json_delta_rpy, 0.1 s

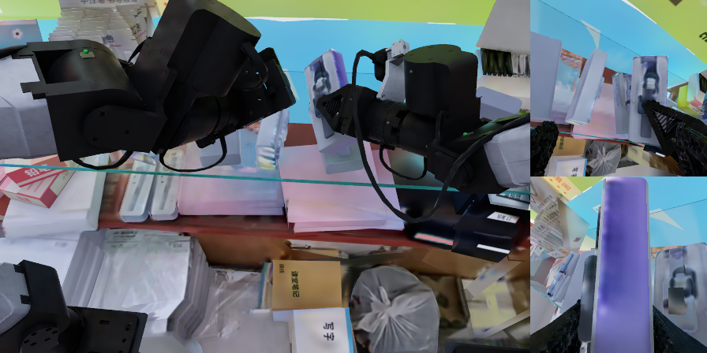R 345 -47 118, 64 65 -42, 32 -72 -62, 45. L 278 66 196, 76 -26 -59, 10 -85 51, 94. Camera -81 -4 539, 56 10 -82, 10 -99 -5

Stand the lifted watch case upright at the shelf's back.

{"right": {"position": {"x": -2.9, "y": 5.7, "z": -1.4}, "rotation": {"roll": 1.3, "pitch": -1.6, "yaw": 2.4}, "grip": 0.28}}
